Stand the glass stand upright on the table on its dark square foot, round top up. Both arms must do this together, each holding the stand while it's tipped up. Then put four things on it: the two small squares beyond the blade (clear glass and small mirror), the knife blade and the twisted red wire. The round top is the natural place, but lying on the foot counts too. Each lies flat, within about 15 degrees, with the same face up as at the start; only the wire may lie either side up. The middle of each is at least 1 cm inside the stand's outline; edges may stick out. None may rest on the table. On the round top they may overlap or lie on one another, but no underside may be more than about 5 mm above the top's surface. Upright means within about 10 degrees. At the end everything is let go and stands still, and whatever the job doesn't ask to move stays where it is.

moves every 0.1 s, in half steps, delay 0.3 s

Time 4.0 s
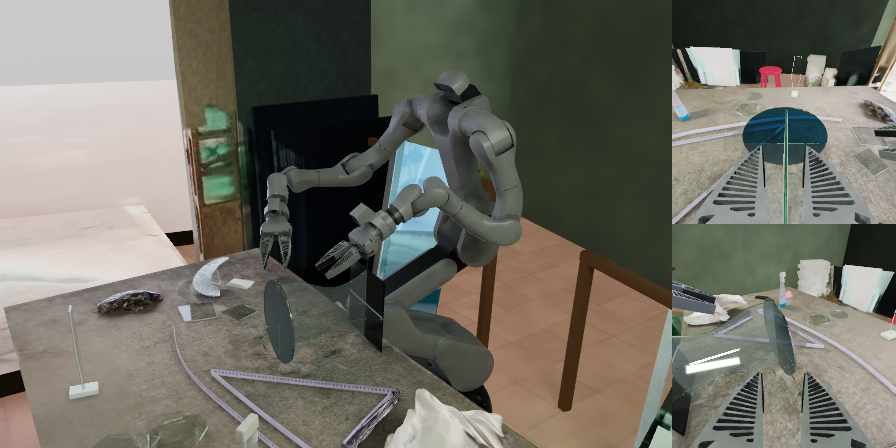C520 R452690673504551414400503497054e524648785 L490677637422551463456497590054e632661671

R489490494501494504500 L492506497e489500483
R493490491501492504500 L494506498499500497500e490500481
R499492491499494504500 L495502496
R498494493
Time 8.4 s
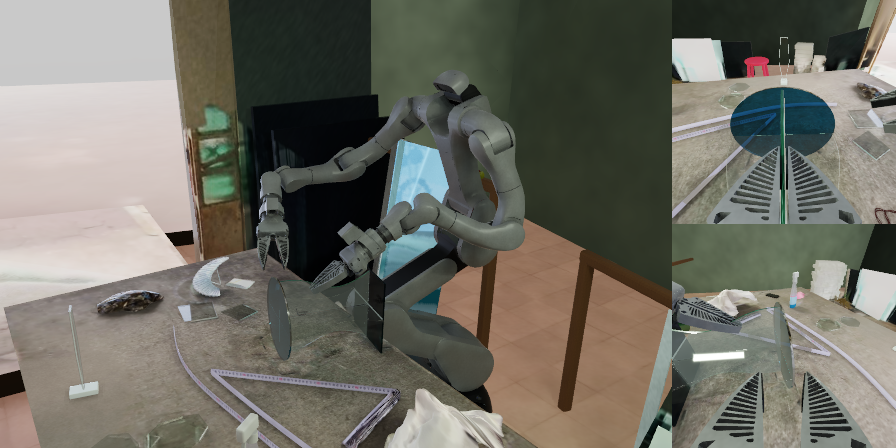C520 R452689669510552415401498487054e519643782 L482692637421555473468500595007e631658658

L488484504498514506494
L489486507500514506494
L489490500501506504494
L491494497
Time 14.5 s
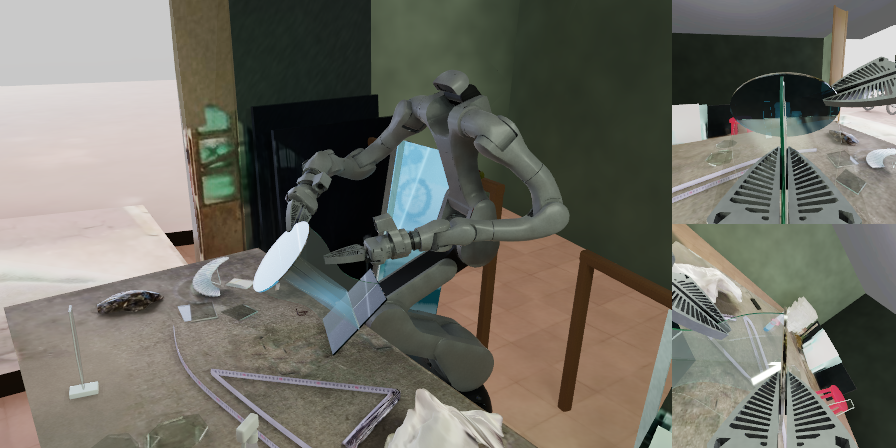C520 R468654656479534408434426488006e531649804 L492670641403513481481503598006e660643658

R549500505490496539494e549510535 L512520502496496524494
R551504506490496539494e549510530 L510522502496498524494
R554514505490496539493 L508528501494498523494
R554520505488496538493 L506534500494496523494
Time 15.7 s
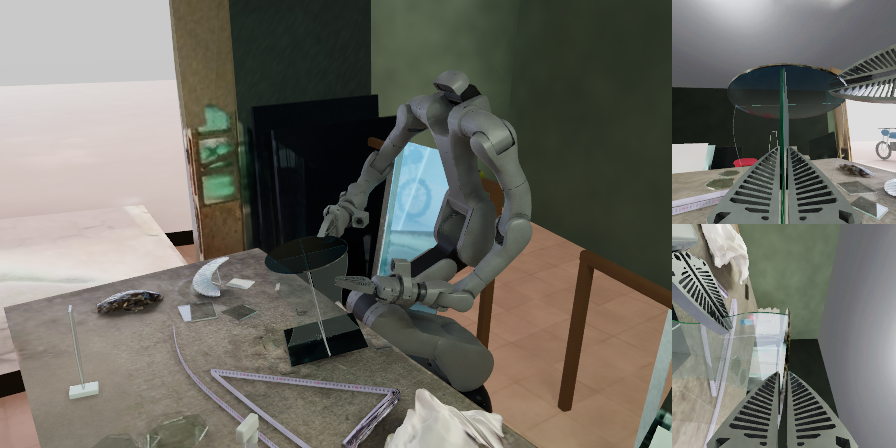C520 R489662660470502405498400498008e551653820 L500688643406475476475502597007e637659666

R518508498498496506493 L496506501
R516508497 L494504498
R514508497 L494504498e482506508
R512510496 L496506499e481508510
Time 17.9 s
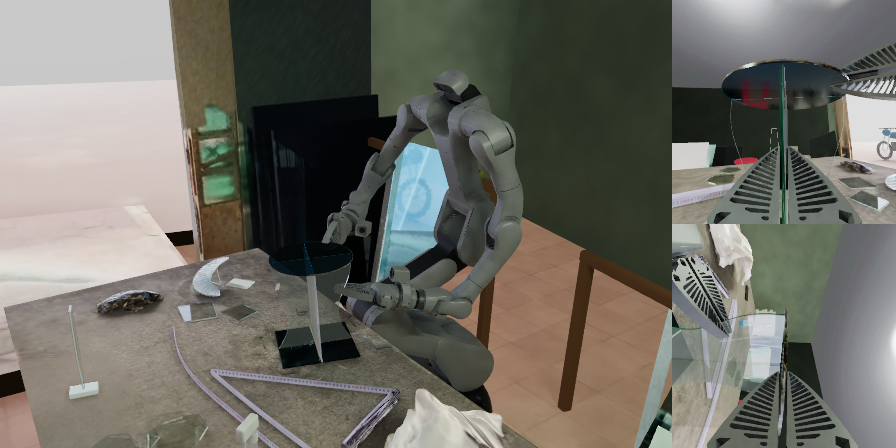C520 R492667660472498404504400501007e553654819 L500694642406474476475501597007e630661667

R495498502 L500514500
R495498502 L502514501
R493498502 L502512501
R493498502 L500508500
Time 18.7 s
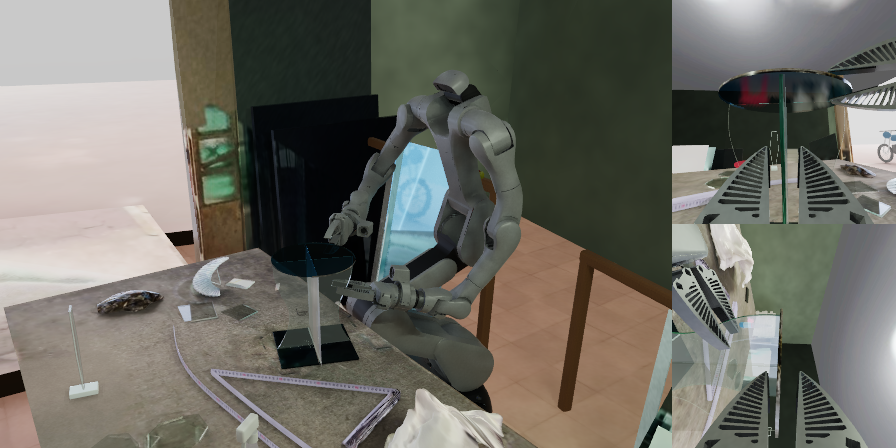C520 R493667660472498404504400501038e553654819 L499692642407473476475501597039e630661667

hold
R491500518 L513502505
R483500534 L527506508
R476506553 L543514511
R476510561499500496500 L551516512
R483512547 L540512508
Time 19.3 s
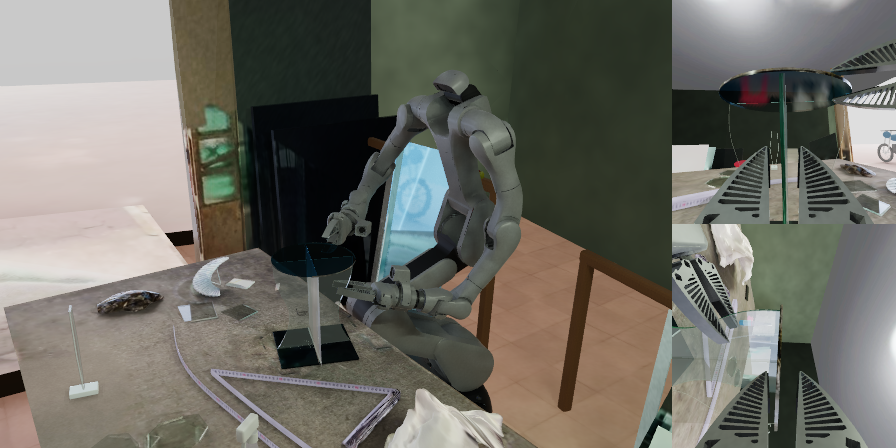C520 R491667662472498404505400501038e553653820 L500692643407473476475501597039e630661667

R480528542506500489500 L541512511
R470538547509502482500 L547514511
R473536539508502484500 L542514509
R477542534509502480500 L540512508
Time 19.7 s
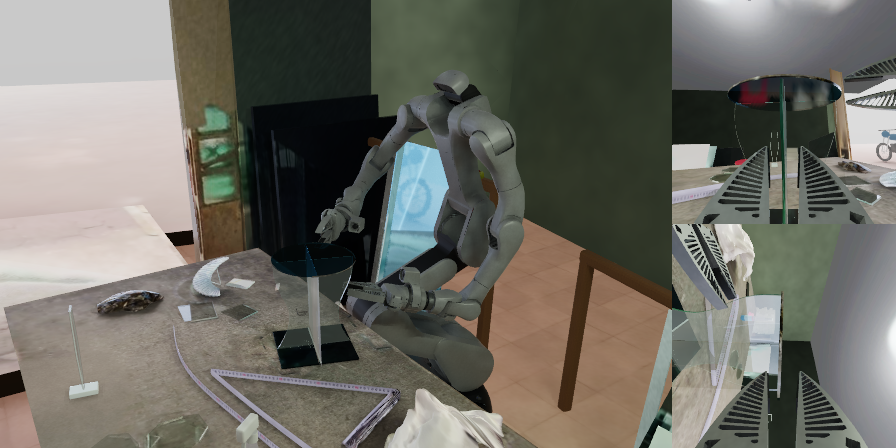C520 R486668672471498404503400501038e551648827 L508695645407473476475502597039e632660668

R470550536511504474500 L545512510
R474544531510504478500 L541512511
R474542531512504479500 L524506504e510504559
R467546537514506473500 L508500503e493508559
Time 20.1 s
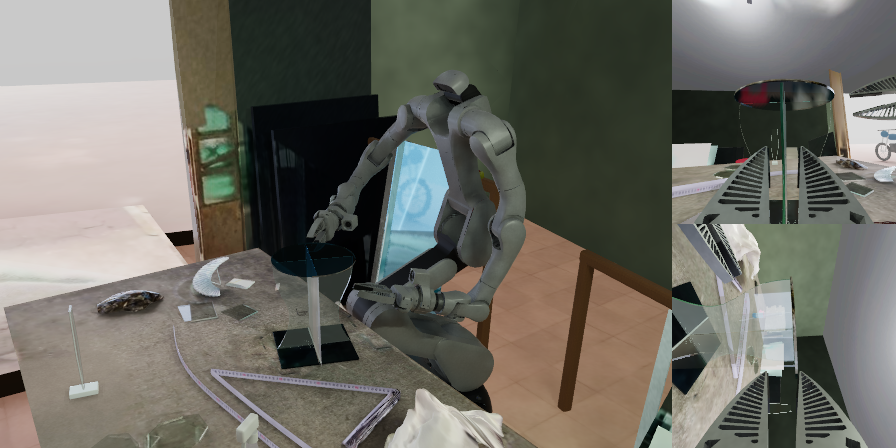C520 R479675680469508405490401495038e550645830 L516697647407473476475502597039e634660670

R472536530510504478500e496494505 L500500506
R476538532512504479500e497496503 L496498505
R478550537514506473500
R483538530509506480500 L501498496
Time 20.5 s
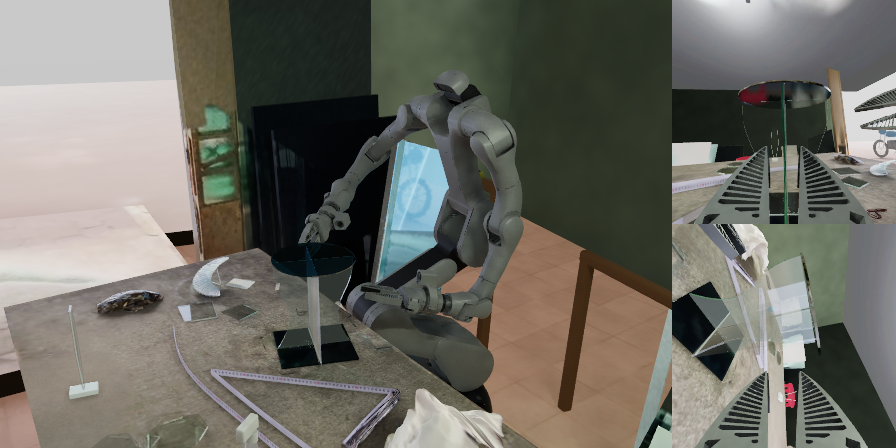C520 R472683687468521408473404488038e548642833 L520699648406474477475502597039e636660678

R478536532512506479500 L504498495
R470544540515508471500 L503500497
R474528531511506483500
R476530532511506483500
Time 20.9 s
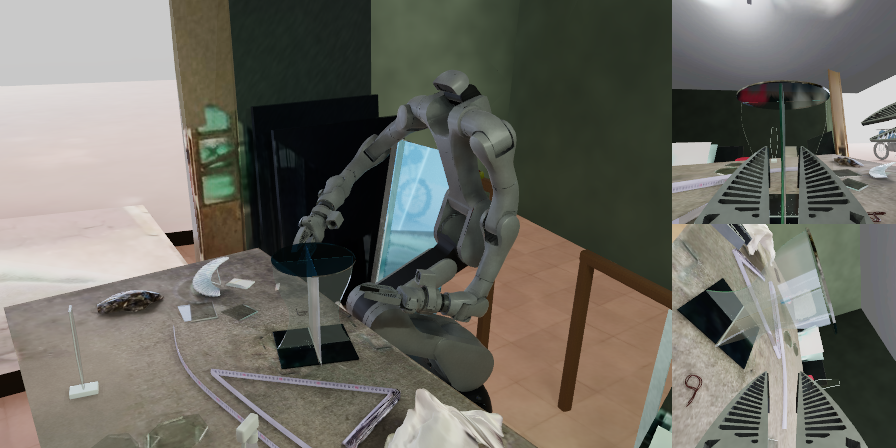C520 R468692693468533411458411482038e547641833 L520699648407473476475501597039e635661680

R472540541514510473500
R476526530511508481500
R478526530513508481500
R475538540516510474500
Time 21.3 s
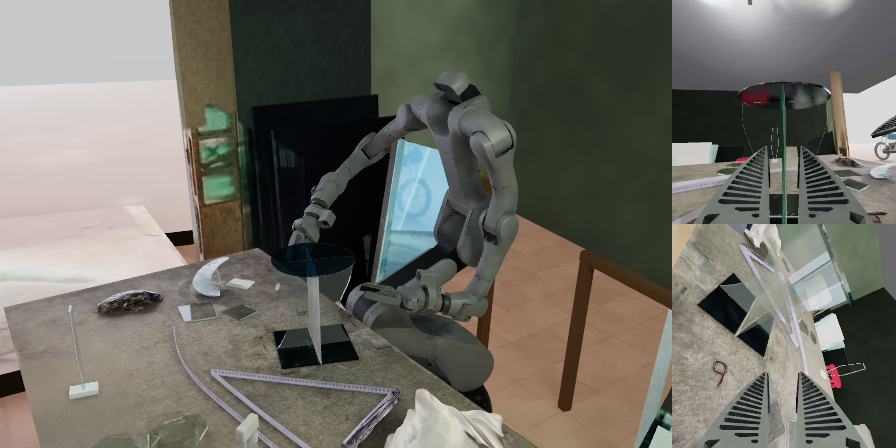C520 R463699700471546416444421476038e544639833 L520698648407473476475501597039e634661681

R467540550517512470500
R468538548517512470500
R471536545517514470500
R475536544517514470500
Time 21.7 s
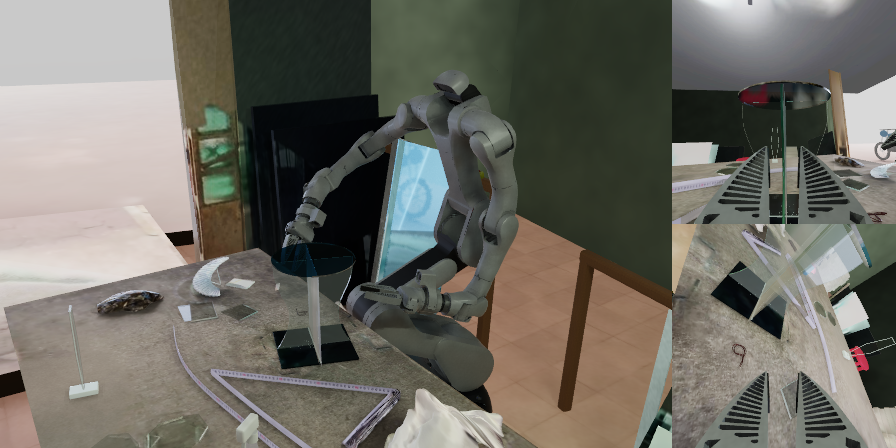C520 R459707708474560424430435473038e540638832 L520698648407473476475501597039e634661681

R480536544517514470500
R478534543517514470500
R480532542517514470500
R479528539517514472500 Le500500513
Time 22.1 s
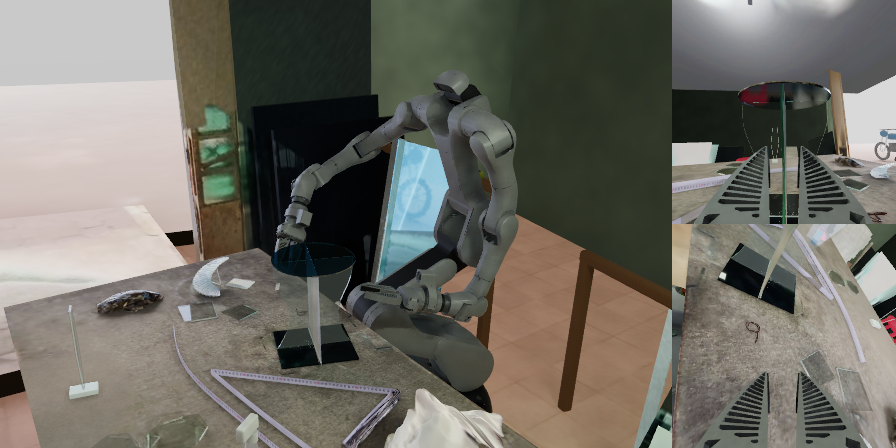C520 R453716719482574435415455473038e535638828 L520698648407473476475501597039e634661682

R487512519509508482500 Le500500513
R490508516508508484500 L495498502
R496516524511510481500
R492516523509510482500
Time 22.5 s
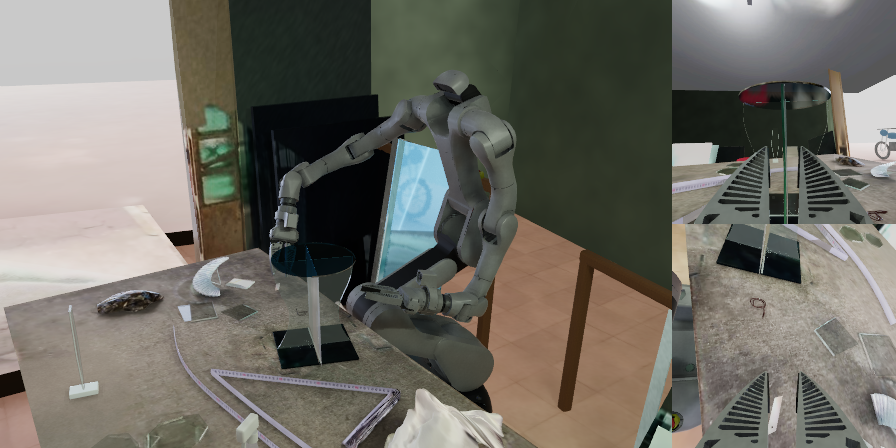C520 R450723728491584446406475477038e528639821 L521699648407473476474502597039e634661682

R494508511503506491500
R497506509505504491500
R500510511506504489500
R496508511505504491500
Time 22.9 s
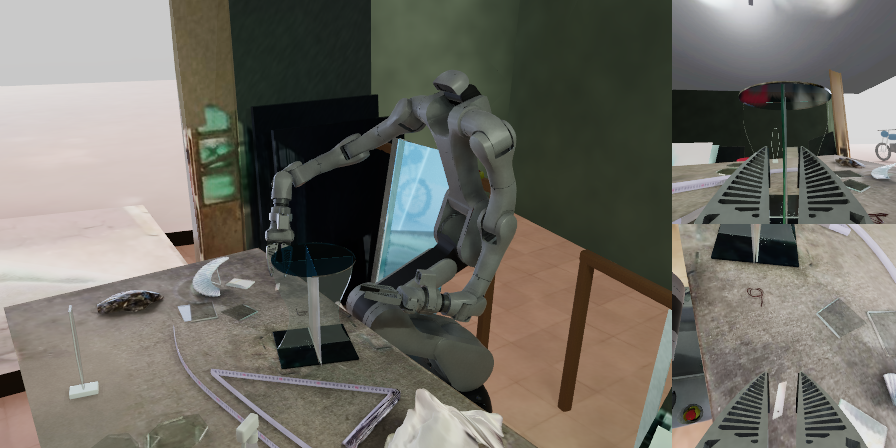C520 R448726733498588452403487482038e523638815 L520698648407473476474501597039e634661683

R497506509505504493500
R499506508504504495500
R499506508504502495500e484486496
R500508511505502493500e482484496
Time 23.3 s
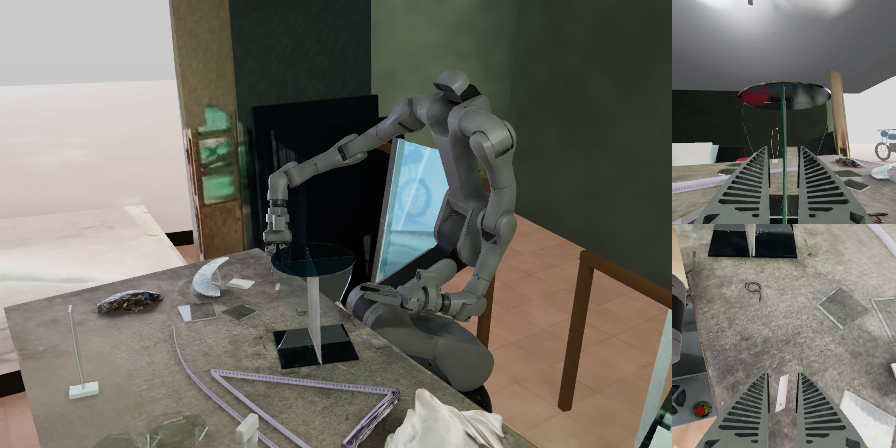C520 R447728735502589455401494485038e521638812 L520698648407473476475501597039e634661683

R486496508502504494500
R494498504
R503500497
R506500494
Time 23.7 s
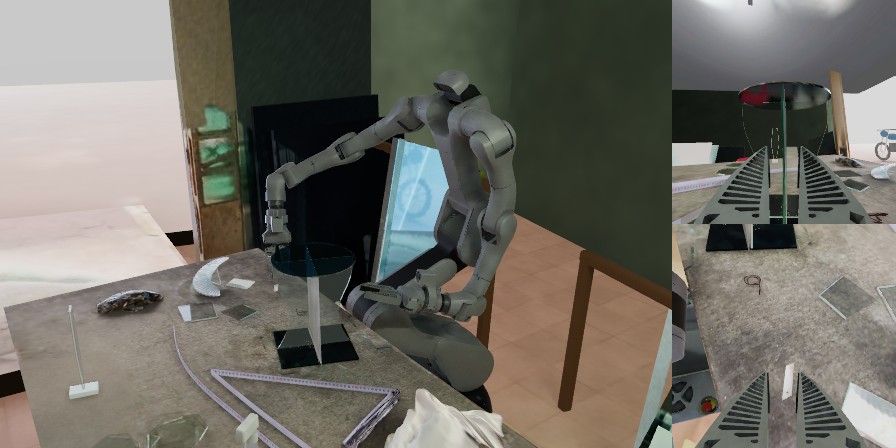C520 R447730738504591458401498487038e519636811 L520698648407473476475501597039e634661683

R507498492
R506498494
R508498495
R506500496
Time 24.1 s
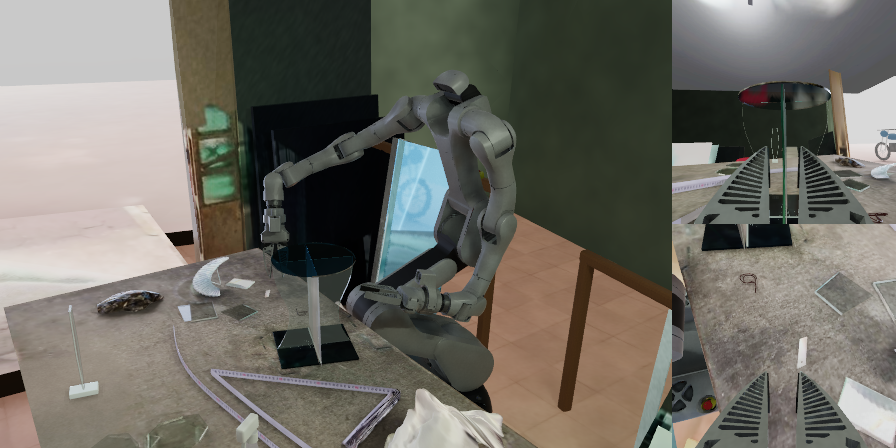C520 R446730739504591459401499488038e518636810 L520698648407473476475501597039e634661683

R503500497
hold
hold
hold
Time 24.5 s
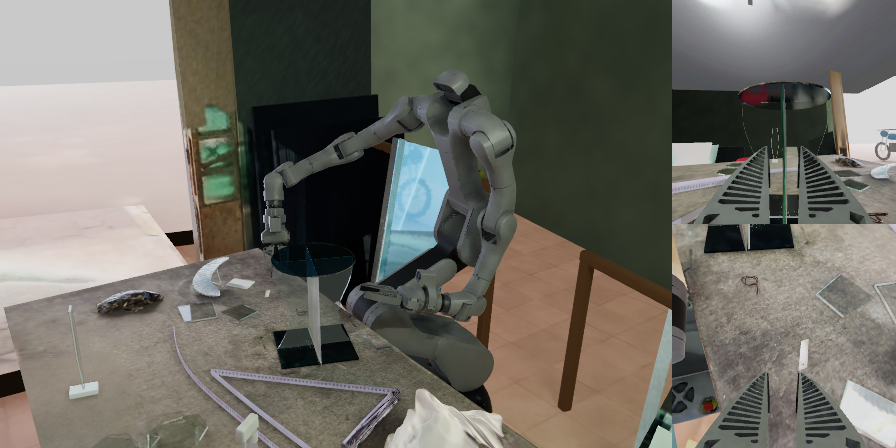C520 R447729738505591458401500487038e517636809 L520698648407473476475501597039e634661683

R489500479504506499500
R478500462508510501500
R468498459508510503500
R475498476505506504500
R479498482506504502500
R480500484506504502500e482486479
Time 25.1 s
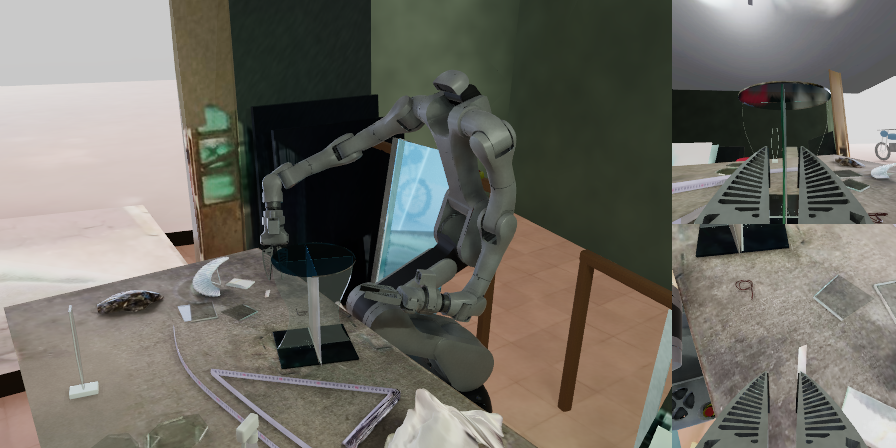C520 R445730733505592460400501491038e516636805 L520698648407473476475501597039e634661683

R481496482504506501500e483486483
R476490485503506503500
R481494487
R487498489501504503500
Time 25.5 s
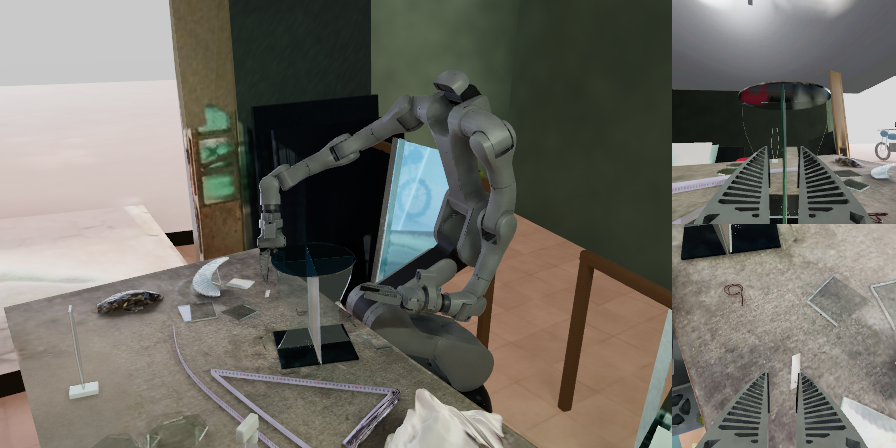C520 R443731729503593463400501494038e513635800 L520698648407473476475501597039e634661683

R486500493504504501500
R488500493
R488498493503502503500
R491500497
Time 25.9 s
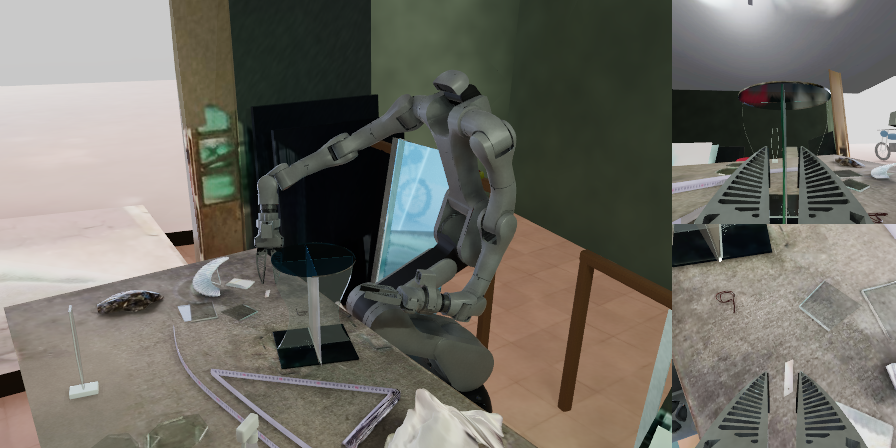C520 R441730726502593464400501497038e511634797 L520698648407473476475501597039e634661683

R491502501e492490499
R492502504e493490502
R485494505
R490496503
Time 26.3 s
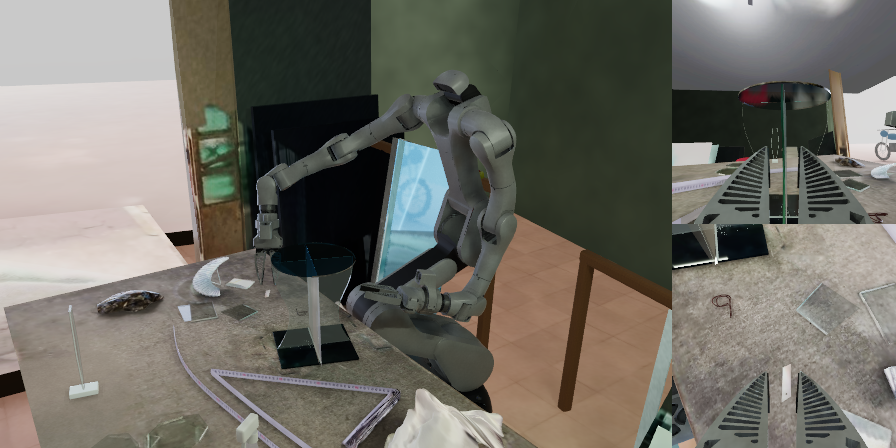C520 R440730724502594465400501497038e511634795 L520698648407473476475501597039e634661683

R493498502
R495498502
R495498502
R497500501
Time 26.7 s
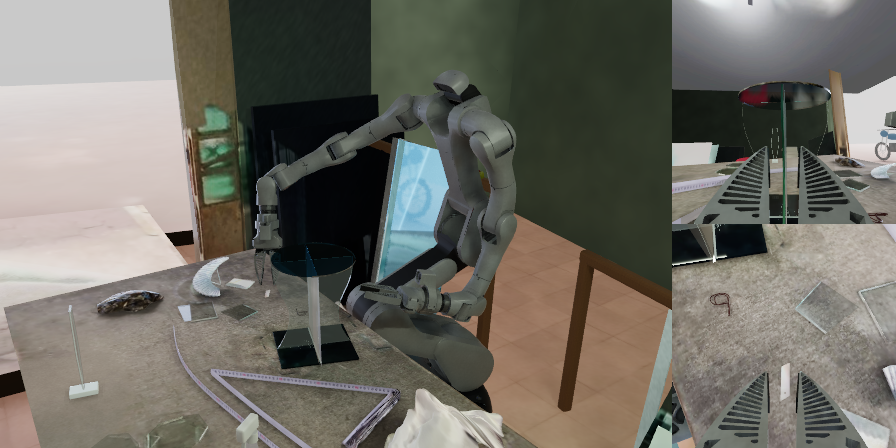C520 R439730724501594466400500498038e510633795 L520698648407473476475501597039e634661683

hold
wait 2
R500512500501502498489
R500524500501502498489
R501520498500500500494
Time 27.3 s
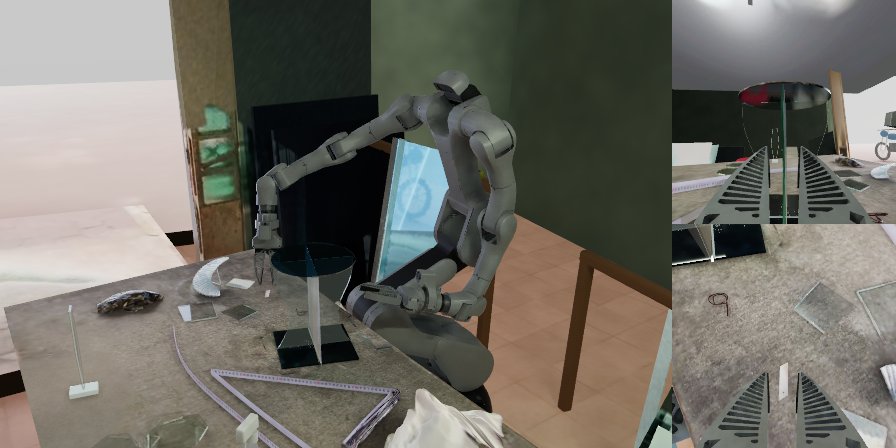C520 R439730724500594466400499498038e510633795 L520698648407473476475501597039e634661683

R503518497500500500492
R504522499500500500491
R505522498
R504518499
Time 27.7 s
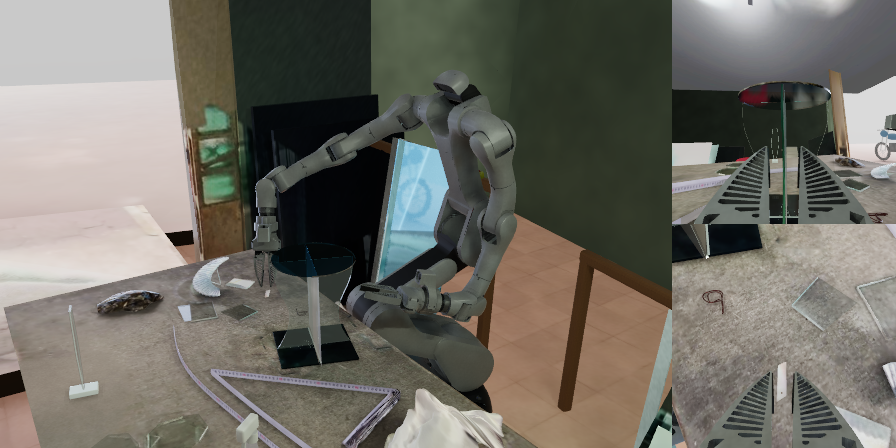C520 R438732725500594466400500499024e510633793 L520698648407473476475501597039e634661683

R504516499
R504516499
R506516500
R504514499
